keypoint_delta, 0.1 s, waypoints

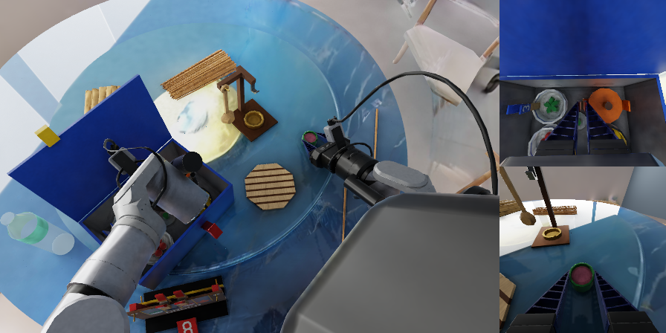R 181 798 508, -50 38 78, 84 0 54, 45. L -254 724 309, -45 81 37, 63 0 77, 15. Camera 825, 0 89 46, 100 0 0

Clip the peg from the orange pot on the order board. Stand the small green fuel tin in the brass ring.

R489462503537499524462499475 L501431498496500494508500509
